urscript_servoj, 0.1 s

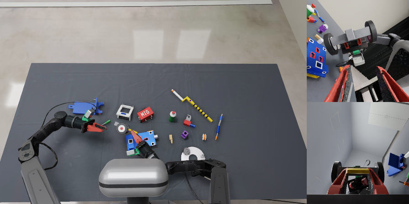R joints -10 156 -63 -158 -56 -7, 404 45 194, 76 60 26, 34 -2 -94, 36. L joints -15 141 -117 -86 85 61, 416 204 197, -30 -95 8, -53 24 82, 37. Camera 65 -30 1208, 45 -3 -89, -3 -100 2
servoj([-0.1775, 2.7303, -1.0923, -2.7493, -0.9691, -0.1176]) # right
rq_move(161) # right
servoj([-0.2572, 2.4647, -2.0430, -1.4948, 1.4874, 1.0612]) # left
rq_move(159) # left

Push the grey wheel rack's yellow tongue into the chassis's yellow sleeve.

servoj([-0.1775, 2.7211, -1.0702, -2.7284, -0.9413, -0.1902]) # right
rq_move(255) # right
servoj([-0.2435, 2.4895, -2.0818, -1.4915, 1.5176, 1.0796]) # left
rq_move(157) # left
